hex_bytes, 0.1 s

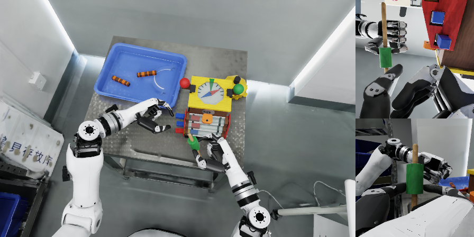R 51 643 198, -94 -11 32, 32 6 95, 25, tips -5 112 211, -5 155 204, -15 117 145, -33 120 143, -51 125 142. L -27 657 286, 97 -9 -24, 24 10 97, 33, tips 86 98 177, 88 161 182, 74 120 126, 90 120 117, 107 125 111. Camera 799, 0 91 41, 100 0 0

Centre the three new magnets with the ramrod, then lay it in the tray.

7EB8087FE7C9970847FFF80080080080080080080080080080080080080080080082376D8AC85569679895D8007EE803802811804800800800800800800800800800
